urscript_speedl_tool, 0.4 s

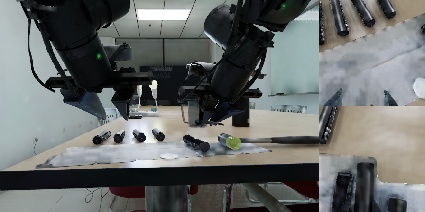R 105 41 436, -21 74 64, 96 4 26, 18. L -82 22 365, 17 71 68, 97 0 -24, 40. Camera 97, 0 2 100, 100 1 0

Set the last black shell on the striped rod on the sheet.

speedl(in_tool([-0.029, 0.003, -0.028, -0.05, -0.02, 0.05]), a=5) # right
rq_move(255) # right
speedl(in_tool([0.000, 0.000, 0.000, 0.00, 0.00, 0.00]), a=5) # left
rq_move(139) # left
